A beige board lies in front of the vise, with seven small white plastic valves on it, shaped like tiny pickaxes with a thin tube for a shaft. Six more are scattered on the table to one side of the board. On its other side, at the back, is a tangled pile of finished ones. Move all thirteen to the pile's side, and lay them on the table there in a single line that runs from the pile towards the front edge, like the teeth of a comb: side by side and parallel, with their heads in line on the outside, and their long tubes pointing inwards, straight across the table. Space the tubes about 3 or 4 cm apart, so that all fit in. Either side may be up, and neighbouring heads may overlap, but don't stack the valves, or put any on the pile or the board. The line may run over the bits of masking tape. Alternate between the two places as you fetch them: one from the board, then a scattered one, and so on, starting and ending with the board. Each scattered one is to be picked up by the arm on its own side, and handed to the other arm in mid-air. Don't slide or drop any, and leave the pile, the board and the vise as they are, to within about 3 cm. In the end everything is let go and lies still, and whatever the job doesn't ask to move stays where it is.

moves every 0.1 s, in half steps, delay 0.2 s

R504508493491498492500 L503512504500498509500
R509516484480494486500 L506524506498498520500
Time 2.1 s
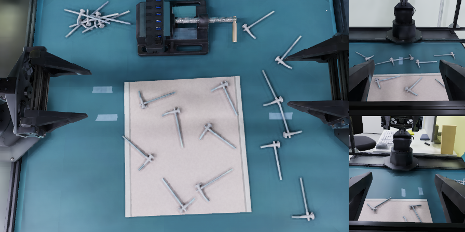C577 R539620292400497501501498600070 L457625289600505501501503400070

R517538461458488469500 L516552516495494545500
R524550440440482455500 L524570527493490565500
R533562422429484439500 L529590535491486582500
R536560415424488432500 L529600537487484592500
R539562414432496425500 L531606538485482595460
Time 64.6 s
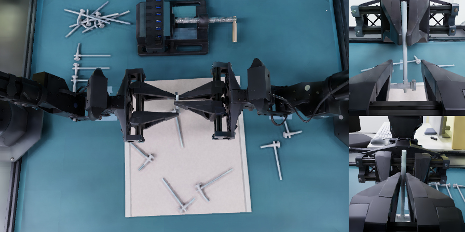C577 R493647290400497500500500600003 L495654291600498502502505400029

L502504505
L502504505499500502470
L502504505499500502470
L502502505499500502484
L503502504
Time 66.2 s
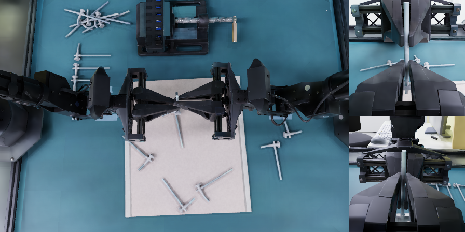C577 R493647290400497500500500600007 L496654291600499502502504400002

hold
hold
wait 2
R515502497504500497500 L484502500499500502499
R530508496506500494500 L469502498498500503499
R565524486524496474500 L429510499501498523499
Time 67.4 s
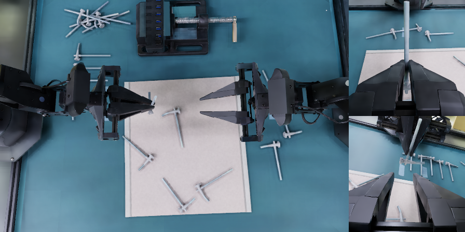C577 R507650288402521498493476597020 L480657292597523504502505400002

R570552470536474452500 L422534495502500558499
R549542477525480464500 L437530494499502550499
R566548473538472453500 L424528492499502564499
R547540478529478466500 L447516493500504546499
R561542470537464454510 L428522494500504564499
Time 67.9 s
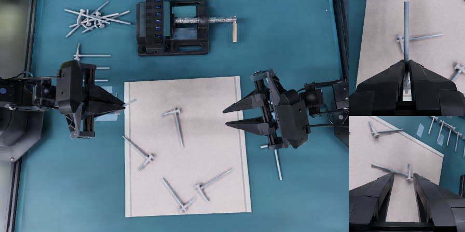C577 R521658283415553493467457584020 L463664292577564505501506400002

R574548466546450443510 L408530496499502582499
R589554456548436431505 L389542497497500599499
R595554455547430428500 L386546498496500601499
R594554456543426428500 L405558497494500584499
R592556460540422429500 L428562498495498566499
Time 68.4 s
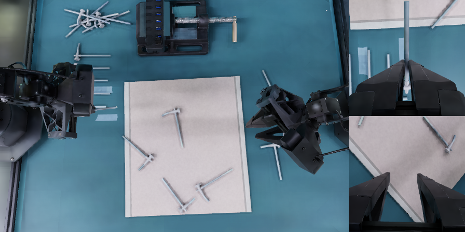C577 R538669276448585491422457545029 L441672292526597503497503400002

R577548465533428438500 L460576498497500537499
R567540471526436446500 L485584498497500517499
R547530478518454460500 L489582499499500506499
R534522485511470472500 L489572499
R519514490507484483500 L489554499
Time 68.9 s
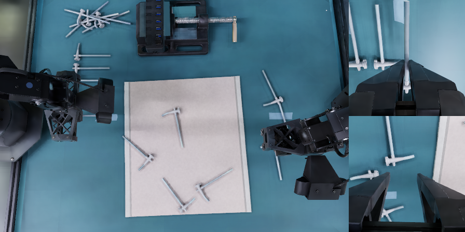C577 R554677270491600498401491491029 L433687292499600500498500400002

R510510494503492490500 L488542498
R505508496501494494500 L488530498
R505508496502496497500 L487524499
R505508496 L487516499
R505508496501498494500 L485512498499502506499
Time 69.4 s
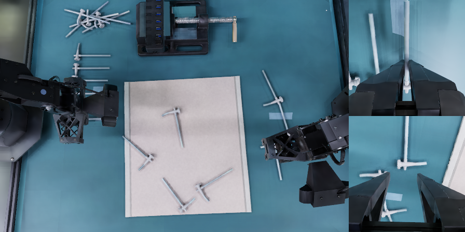C577 R556678269496600500401496485029 L434694292500600501498501400002

R504506497 L485508498499502506499
L488506498
L486508497
L488508498
L489506499
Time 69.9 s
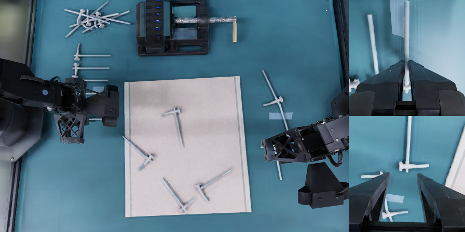C577 R556679269498600501401498484029 L433695292499600500498500400002

L494502499
L496502500
hold
hold
hold
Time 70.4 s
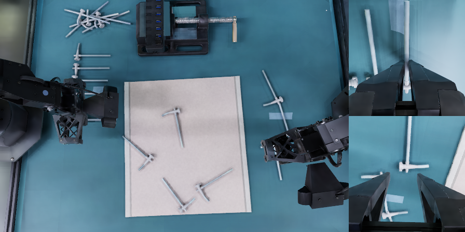C577 R556679268499600500401499484029 L432696291497600500497500400002

hold
L500500500501500498520
L500498500501500498520
L501498498500500500513
L501498498
hold
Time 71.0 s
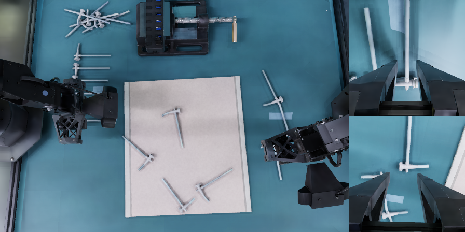C577 R556679268499600500401499484029 L432696291497600500497500400019

L504498500
hold
L506482501
L509466500501504498500
L543436501501524498500
L574418503499544497500
L612426506499570497500
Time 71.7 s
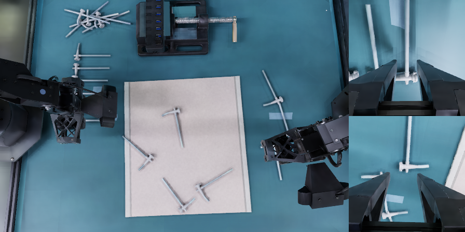C577 R556679268499600500401499484029 L433691292496600500493500400020

L635444505499584497500
L648466506500590500510
L653478506501590498510
L653490506501590498505
L653494506499590497500
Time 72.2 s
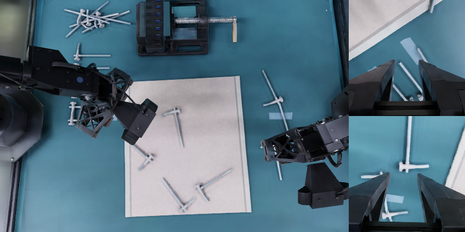C577 R556679268499600500401499484029 L458681293496600501440498420026

L636498503499580497500
L621498502499568497500
L585496500499546497500
L558494498499532497500
L533490498500516496500
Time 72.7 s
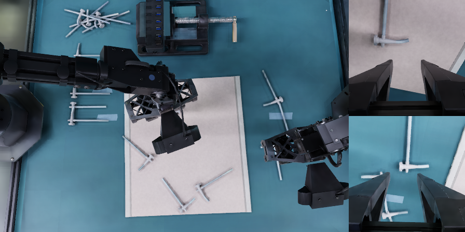C577 R556679268499600500401499484029 L488683294496600501403497474029

L518488496500506496500
L512486495
L509486496
L509486496
L509486496
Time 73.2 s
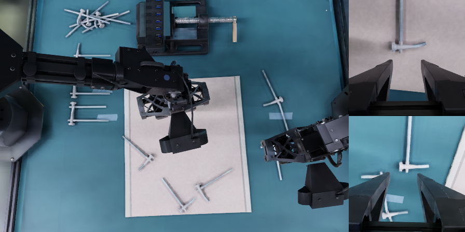C577 R556679268499600500401499484029 L491683294497600501402497480029

L507488495
L505490496
L503494499
L503494499
L502494501
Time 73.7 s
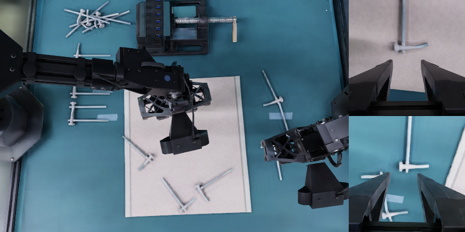C577 R556679268499600501401499484029 L492682294498600501402498481029

L500496500
L500496500
L500496500
L500496500
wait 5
L502510492
L504522484499502502500
L509546475
L510570469499504502500
L506576478
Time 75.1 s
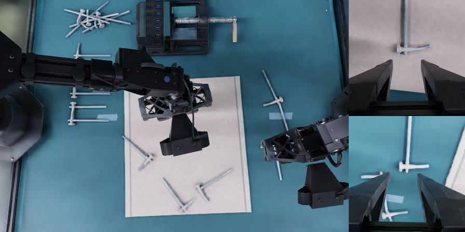C577 R556679268499600501401499484029 L494683292499600501402500482029

L499570486
L492558493501498507500
L490550497501498507500
L489540499501498507500
L489536499
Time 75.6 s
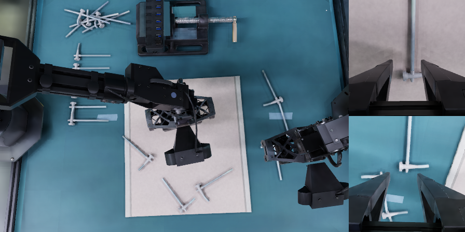C577 R556679268499600501401499484029 L496692289501600501401501484029

L488530500
L488526500
L488524500
L488524500
L491518500
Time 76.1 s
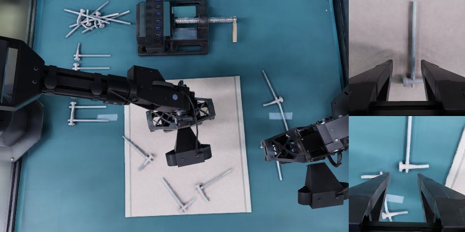C577 R556679268499600501401499484029 L496694288500600501401500484029

L494510499
L497506498
hold
hold
hold
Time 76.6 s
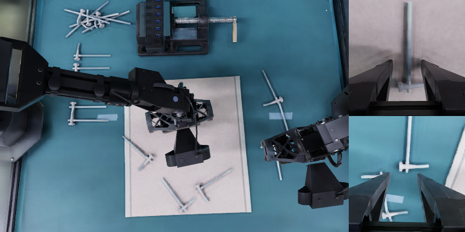C577 R556679268499600501401499484029 L495696288498600501401498483029

L499502502500500500471
L499502502500500500471
L497502501500500500484
hold
hold
hold
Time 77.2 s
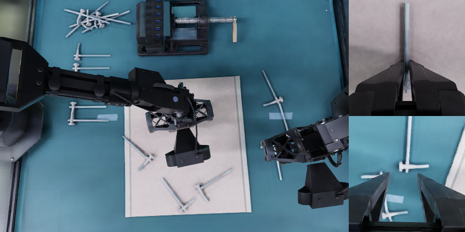C577 R556679268499600501401499484029 L495696288499600501401499483002

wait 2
R500508491
R499516481502502501500
R497540461502506501500 L496484500
R495560447500508500500 L494468499
R497566452500506500500 L470434497500482500498
R499566465500506500500 L453402494499466497498
R505554480 L420400492500442496498
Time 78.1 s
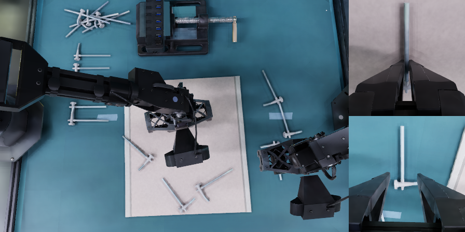C577 R555686262498600501401498488029 L493695288496600501402497481002

R506544490 L393416486501426494498
R506532497 L375444485500420496498
R508524498 L371462485500418496498
R510516499 L368480485500416496498
R511512501 L366490484500416496498
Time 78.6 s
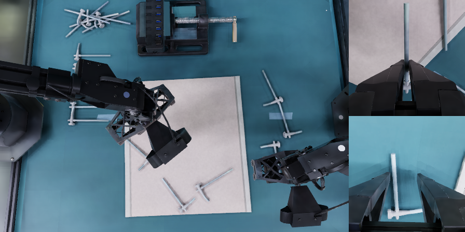C577 R553696258497600500400497491029 L468680286496600501430498429002

R511510501 L369500484500422496498
R509508500 L373506486499426497499
R509508500 L396516489499440497498
R511508501 L415524491501452498498
R511506501 L453542494500474500498
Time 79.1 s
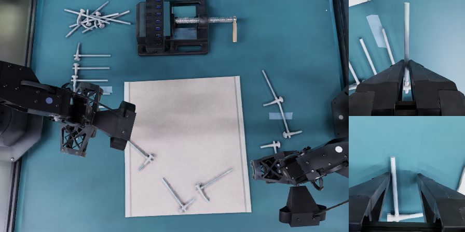C577 R553697258497600500400497491029 L441679283497600501480500402002

R511506501 L480556498500490500498
R511506501 L497564501
R507504499 L499566502
R504502500501500498471 L499554502
R504502500501500498471 L499542502
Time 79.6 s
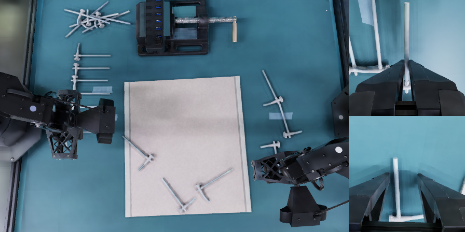C577 R554697258498600501400498491029 L433690282498600500497500400002

R502502501500500500484 L498528503
L496520503
L498514503
L499510502
L498506503
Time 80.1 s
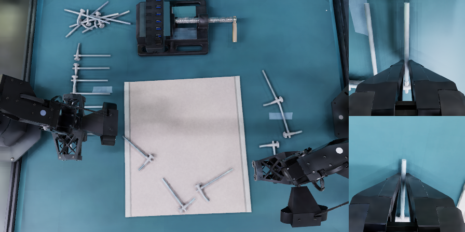C577 R555697258498600501400498490003 L433696282498600500497500400002

L499506502
L497506501
L496504503
L497504501
hold
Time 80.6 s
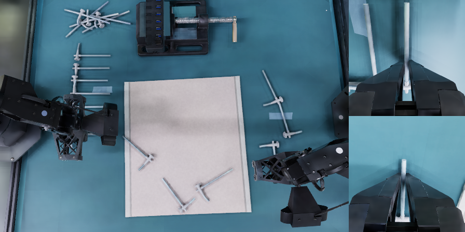C577 R555697258498600501400498490003 L433696282498600500497500400002

hold
hold
hold
hold
R500486500 L500500500500498500519
R499470502 L502500501500498500519
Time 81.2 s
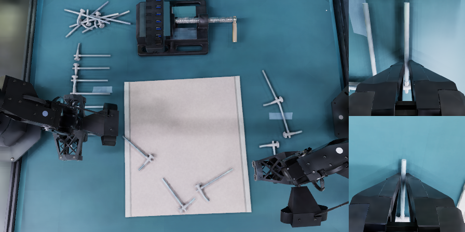C577 R555697258498600501400498490003 L432697282497600500497500400002

R487426507495512509499 L502484501500500500513
R476390510490522517499 L502470501
R449372522478544536499 L515430502500500484500
R430370534470562550499 L533396503497500469500
R415386544461574561499 L561384509496498438500
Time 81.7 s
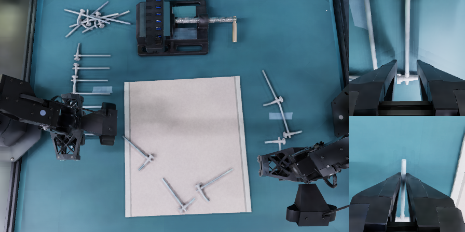C577 R554686260493600498400493499003 L431694282496600501497500400019

R414404550457576563499 L579386515494498416500
R411424556453574567499 L592408520498498398510
R412436558450572568499 L593428523499498392510
R408444558444568572499 L591448522502498395506
R439462539464542548499 L565462518503496426500
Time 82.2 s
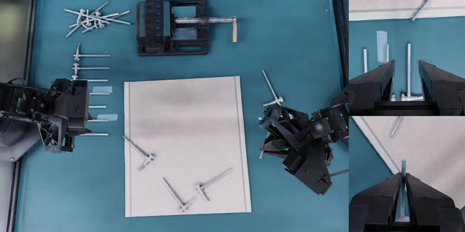C577 R536665269445583486428462558003 L446673284549587498498499400026

R437462543463540550499 L558470515502498435500
R459476528475526532499 L547478510504500447500
R438468541463532546499 L557476514505498443500
R455478532472522533499 L550478512503498449500
R437470543467528546499 L558474515504498445500
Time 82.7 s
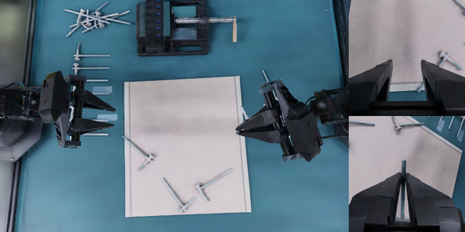C577 R523657277415552489466465587003 L460667287588548499499501400029

R454476529477520533499 L550476512503498449500
R433470538468520544499 L562478512503498449500
R408464549457524556499 L578474512503498449500
R392460549459520557499 L569476512503498463500
R392454538470514550499 L551480508504498477500
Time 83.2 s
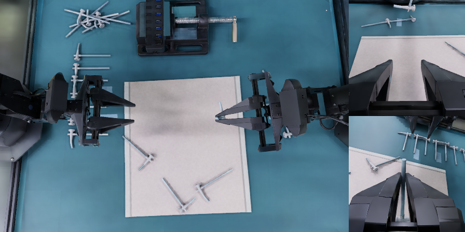C577 R509653285402519495493486599003 L474663290600509501501503400029

R417464525484508532499 L529484505504498489500
R440472517492504518499 L516488504502498492500
R465476513497502510499 L507488504
R480478512500504509499 L506486501
R488478509501502507499 L506488501
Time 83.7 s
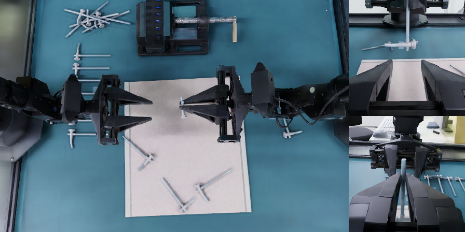C577 R495649289400500499499499600003 L480662290600501502502503400029

R491480508499502506499 L504488500
R491478508501502507499 L503490502
R492480507501502507499 L503494502
R493482508 L503494499
R496490507
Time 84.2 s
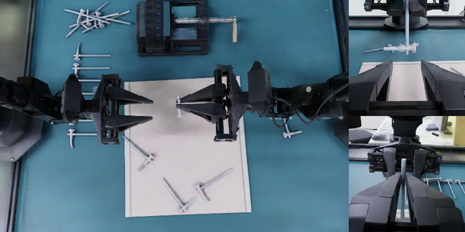C577 R493648289400498500500500600003 L481661291600499502502504400029

R498492503
hold
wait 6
L511492501
L524482502
L546474503
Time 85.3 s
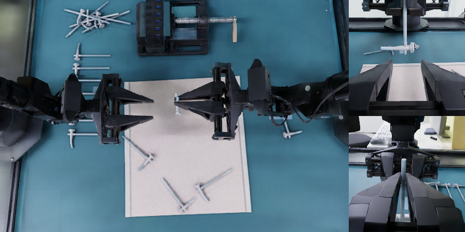C577 R493647290400497501501500600003 L482660291600498502502504400029

L563470506
L559476506
L549484507
L534492505
L526498503
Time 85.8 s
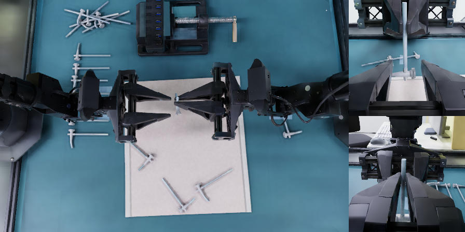C577 R493647290400497501501500600003 L492655291600498502502505400029

L514504503
L508506502
L505508503
L503508502
L503506504498500503470
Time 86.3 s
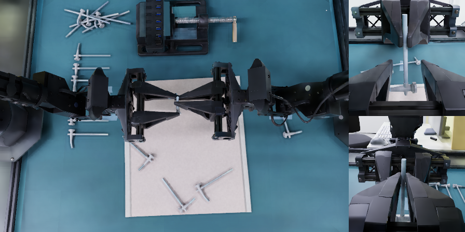C577 R493646290400496501501500600003 L496654291600498502502505400029

L503506504498500503470
L501504503499500502484
hold
hold
hold
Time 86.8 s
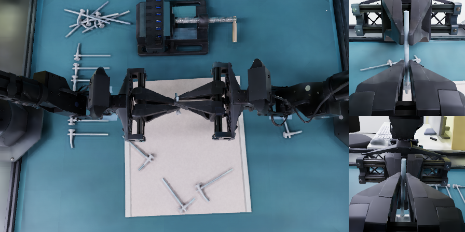C577 R493646290400496501501500600003 L496654291600499502502504400002

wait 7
R500500500500500500520
R500500500500500500520
R502500501500500500513
hold
hold
hold
hold
R513504501497500496500 L485500498
R527506501497500494500 L469504498500500504499
R559524510487502474500 L430510490495502525499
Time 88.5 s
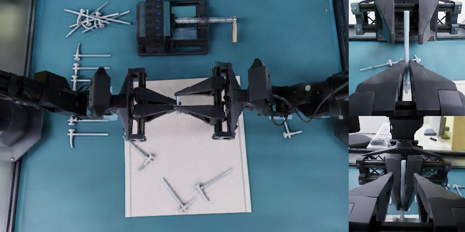C577 R493646290400496501501500600021 L496654291600499502502504400002

R584542518476504457500 L398516481493502542499
R605554525465510439500 L385524472492504560499
R574546519475510454500 L415526472492506551499
R579554519472512448500 L414532470493506558499
R553548512479508460500 L432530478495504545499
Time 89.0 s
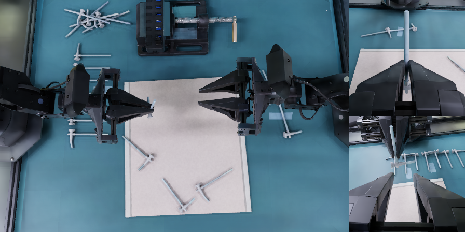C577 R506649294402519503506514599021 L480657289597524501501500400002

R571554521472516448500 L423534470495506557499
R550546512481512460500 L439530475496504548499
R570554519475518447500 L426530468496506564499
R550544510480514461500 L448514475497504546499
R565548518473524450509 L428522469499506564499
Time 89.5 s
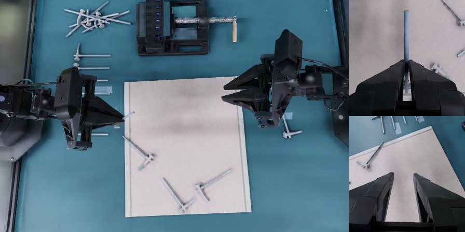C577 R520657298415552506524529593021 L463664284577563497500495400002

R579554524466534437509 L410528461499506582499
R594560532465546423506 L390542454505508597499
R596558533465552420500 L386548454510510600499
R594556532469554421500 L404558462512510585499
R592556531471558422500 L424562471513510567499
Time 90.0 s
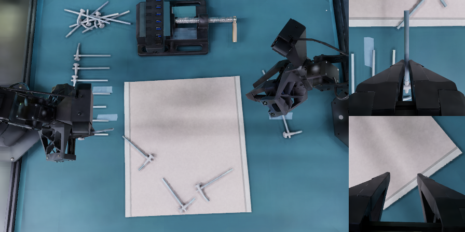C577 R536667303444583508559533574030 L444670278534594496501495400002

R579550526477552432500 L457576483508506539499
R568542522482544442500 L481584489504504518499
R547530515489530459500 L490582497502502505499
R531522510492520470500 L489574499
R516516504495510484500 L487556499
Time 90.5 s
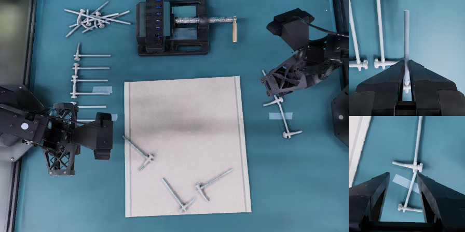C577 R555677309492600503592507538030 L434685273499600500498500400002

R509510500497504489500 L487544499502502505499
R503506499498502495500 L487530499502502505499
R503508499498500495500 L487524499
R503508499 L487516499
R503506499 L487512499
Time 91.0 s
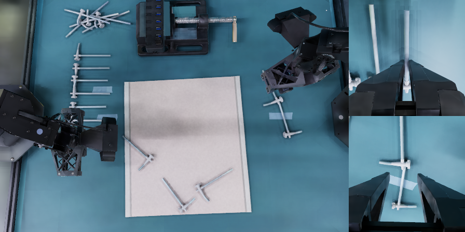C577 R557678309499600501595500532030 L434694273499600500498500400002

R502506501 L484508500
R502504501 L487508499
L487508499
L487508499
L488506500
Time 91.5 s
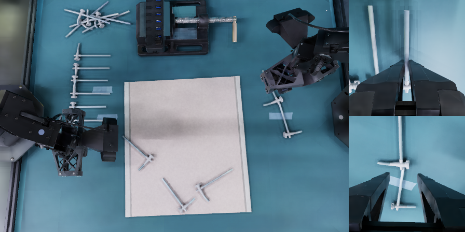C577 R558679309501600500595499532030 L434695273499600500498500400002

L491504500
L495502502
hold
hold
hold
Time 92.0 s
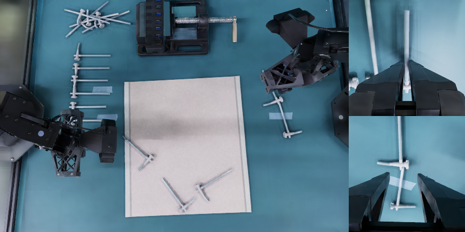C577 R558679309501600500595499532030 L432696273497600501497501400002

L500500500500500500520
L500500500500500500520
L500498500500500500513
hold
hold
hold
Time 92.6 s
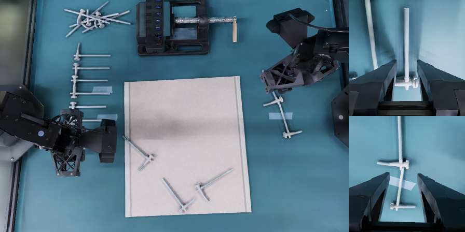C577 R558679309501600500595499532030 L432696273497600501497501400020

hold
L505482498
L508466498
L547440485499492497500
L584420474499484497500
L625426462497478496500
L644444457499474497500
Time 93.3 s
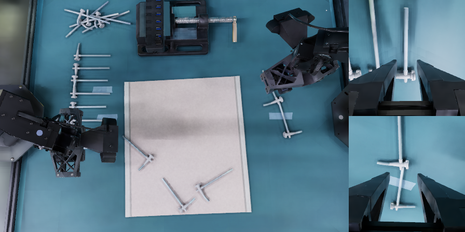C577 R558679309502600500595499532030 L435690272496600501500501400020

L657462453499472497510
L663472452499472497510
L665482451499470497505
L665486451500470496500
L665488451500470496500
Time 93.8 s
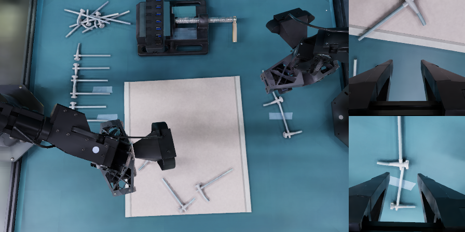C577 R558679309502600500595499532030 L466681263495600501521502402029

L664490453498472495500
L646488456498476495500
L627488462498478495500
L592484471498484495500
L564480481498490495500
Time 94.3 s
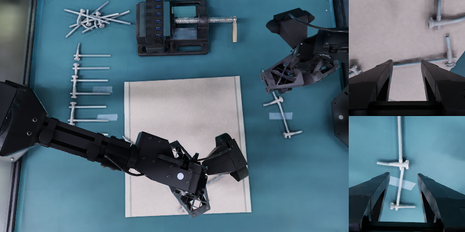C577 R558679309502600500595499532030 L499683253494600501542503409029

L538474489497494494500
L522472494498498492500
L514472496498498492500
L513472498498498492500
L513472498499500493500
